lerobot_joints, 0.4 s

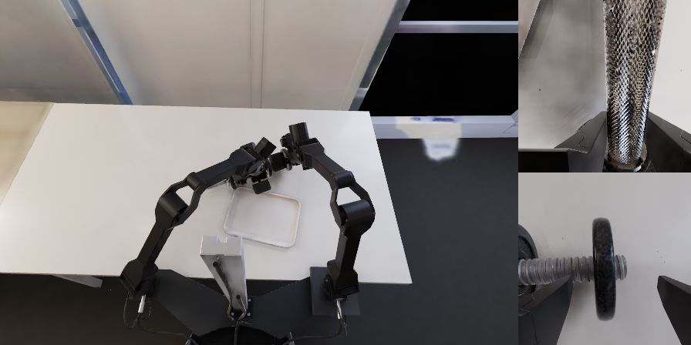R joints 16 111 76 -23 2 -5, 460 -176 102, 51 12 -85, 33 -94 7, 60. L joints -43 135 109 -39 -11 -150, 430 -53 54, 44 -15 -88, 86 37 37, 20. Camera -125 -49 985, 50 -1 -86, 2 -100 2
{"right_j1.pos": 16.4, "right_j2.pos": 111.4, "right_j3.pos": 76.2, "right_j4.pos": -23.0, "right_j5.pos": 1.7, "right_j6.pos": -4.6, "right_grip.pos": 69, "left_j1.pos": -43.0, "left_j2.pos": 135.1, "left_j3.pos": 109.2, "left_j4.pos": -38.6, "left_j5.pos": -11.1, "left_j6.pos": -150.2, "left_grip.pos": 24}

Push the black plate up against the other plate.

{"right_j1.pos": 13.9, "right_j2.pos": 109.9, "right_j3.pos": 79.1, "right_j4.pos": -30.2, "right_j5.pos": -1.4, "right_j6.pos": 4.1, "right_grip.pos": 70, "left_j1.pos": -43.0, "left_j2.pos": 134.5, "left_j3.pos": 108.7, "left_j4.pos": -38.0, "left_j5.pos": -11.1, "left_j6.pos": -150.6, "left_grip.pos": 2}
